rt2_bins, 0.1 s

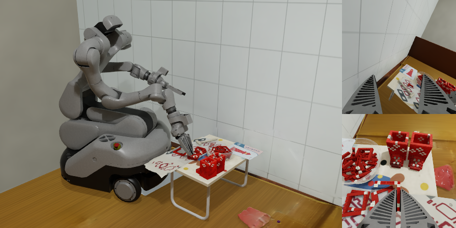R 521 -101 49, 49 -16 -86, -31 -95 0, 8. L 352 269 263, 93 0 -37, 13 -94 31, 119. Camera 976 -1670 868, -32 88 -34, 94 34 0

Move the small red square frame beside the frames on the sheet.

0 128 130 128 128 128 128 237 128 128 128 128 128 128 3
